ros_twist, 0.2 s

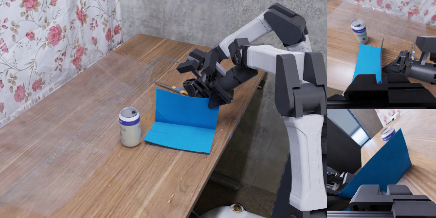R 392 -130 47, 17 89 -43, 75 -40 -53, 0. L 339 -118 108, 70 5 -71, 20 -97 12, 2. Camera 112 775 732, 33 -75 -57, -91 -41 0

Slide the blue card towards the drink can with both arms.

right_twist: {linear: {x: -0.044, y: 0.093, z: 0.027}, angular: {x: -0.01, y: 0.00, z: -0.10}}
right_gripper: {position: 0.000}
left_twist: {linear: {x: -0.058, y: 0.069, z: 0.020}, angular: {x: -0.01, y: -0.02, z: -0.11}}
left_gripper: {position: 0.000}
